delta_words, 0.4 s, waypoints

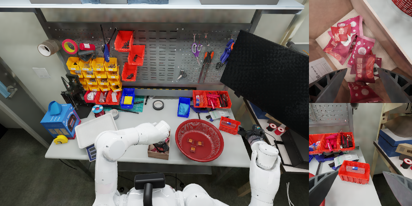R 589 860 558, 23 47 85, 97 0 -26, 77. L 23 1044 519, -1 98 18, 71 13 -70, 53. Camera 1120, -1 74 67, 100 2 0

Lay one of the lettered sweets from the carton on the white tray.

R right 0 tipaway 0 L right 3 down 43 away 1 tipnear 1 tipleft 2 close 1
